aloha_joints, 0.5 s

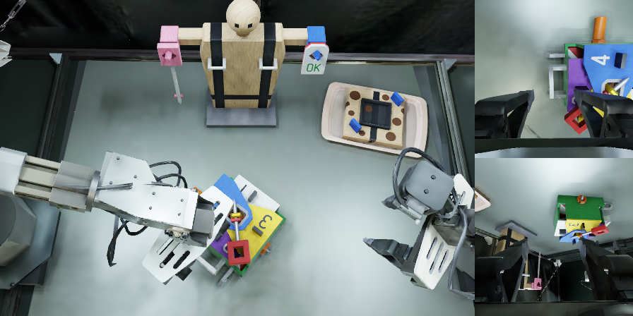R joints 26 -31 44 -38 59 74, -16 -182 207, 32 54 -78, -85 53 2, 60. L joints -6 9 13 1 70 -148, -44 90 121, 3 2 -100, 78 -63 1, 53. Camera -176 27 808, 40 0 -92, 2 -100 0
[-0.105, 0.149, 0.219, 0.021, 1.220, -2.591, 0.83, 0.447, -0.548, 0.762, -0.660, 1.038, 1.284, 0.94]

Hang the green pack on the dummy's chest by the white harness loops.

[-0.117, 0.163, 0.238, 0.003, 1.186, -2.604, 0.85, 0.508, -0.538, 0.784, -0.703, 1.042, 1.326, 0.95]
